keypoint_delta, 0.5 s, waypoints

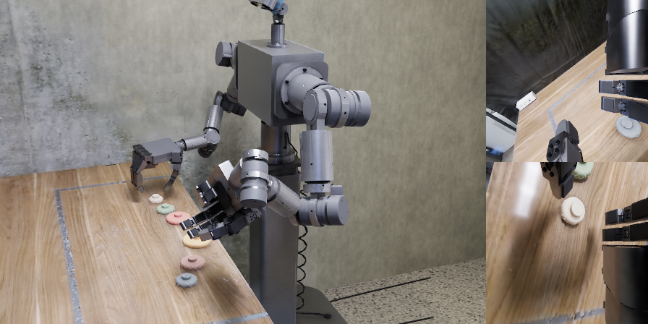R -324 816 1987, -4 100 -5, 98 3 -21, 78, tips -106 -35 153, -147 -116 151, -124 -136 153, -51 -80 42, -35 -101 40. L -117 672 1337, -77 36 -53, -55 4 83, 66, tips -107 46 148, -132 115 147, -110 135 150, -47 84 40, -29 104 39. Base. Head 0 60. Camera 878, 0 34 94, 100 0 0

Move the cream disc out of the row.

R495522507505500501496501503r500500499l500500500 L500500500502500496498500504t500500500i500500500m500500500r500500499l500500500
